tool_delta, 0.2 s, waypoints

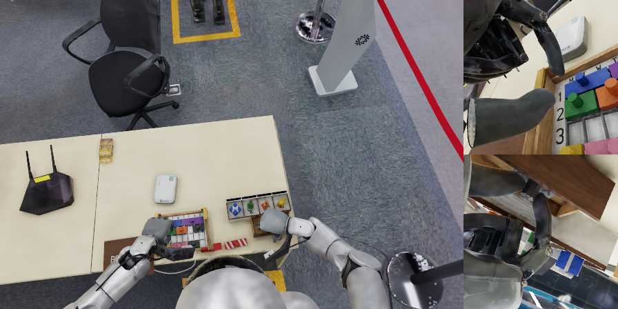R 105 1276 351, -6 95 32, -100 -5 -1, 11, tips -36 153 33, -10 161 82, -19 120 31, -40 123 35, -59 115 34. L -246 1221 306, -4 100 6, -20 5 -98, 20, tips 44 -120 84, 40 -148 118, 16 -111 61, -1 -116 67, -23 -112 66. Camera 1305, -1 89 46, 100 2 0

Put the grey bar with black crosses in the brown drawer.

R502501501500500500496t500500500i500500500 L500500500500500500504i500500500m500500500
